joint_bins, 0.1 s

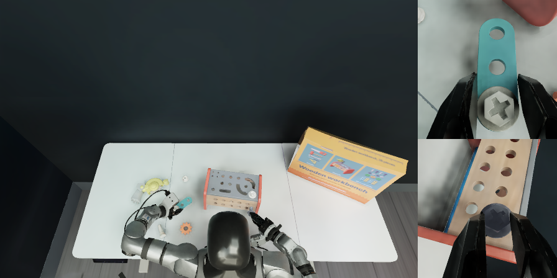R joints 23 -43 0 -33 -56 -27 7, 212 -104 130, 70 64 -30, 19 23 95, 21. L joints -65 92 -106 4 -70 -16 -27, 267 218 58, 46 -57 -68, -76 -64 3, 34. Camera -118 45 1172, 57 4 -82, 4 -100 -2

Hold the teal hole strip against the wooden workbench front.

128 128 128 128 128 128 128 0 128 128 128 128 128 128 128 0
